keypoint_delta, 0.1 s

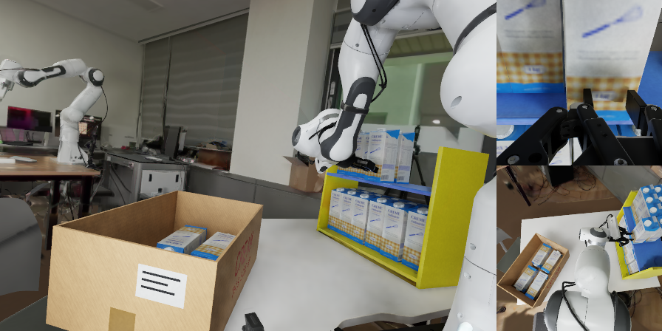R 465 24 980, 91 23 34, 34 0 -94, 39. Camera 359, 1 7 100, 99 -12 0

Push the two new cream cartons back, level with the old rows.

R519508515498495505502495497
